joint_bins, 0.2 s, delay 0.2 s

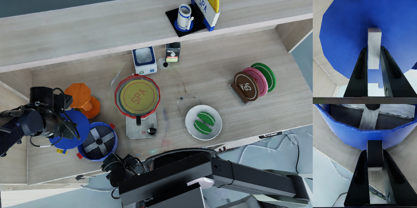R joints 68 150 -67 -58 -42 8, 266 125 21, 75 37 -55, 45 -90 0, 16. L joints -16 113 -82 32 6 19, 397 236 119, 19 -4 -98, -54 -84 -7, 14. Camera 140 0 792, 34 -12 -93, -32 -95 0

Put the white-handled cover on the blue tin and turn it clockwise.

128 128 128 128 128 128 0 118 125 141 117 127 124 0
